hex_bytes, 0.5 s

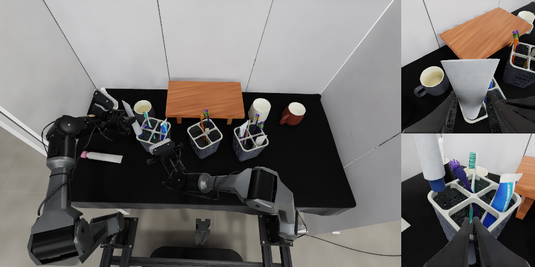R -146 741 382, -48 32 81, 86 0 51, 3. L -233 603 412, 48 61 63, 80 0 -60, 34. Camera 883, 2 87 50, 100 -2 0

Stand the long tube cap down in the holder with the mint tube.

800800800800800800F8E71D83990C7EB7A1865FFF
